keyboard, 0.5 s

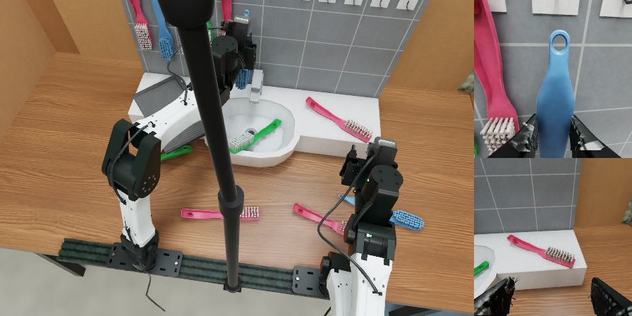R 302 695 428, 23 25 94, 97 1 -24, 57. L 17 628 753, 30 7 95, 95 -1 -30, 28. Camera 981, 0 86 51, 100 0 0

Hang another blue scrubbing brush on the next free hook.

R> x1 L> d1 s2 x4
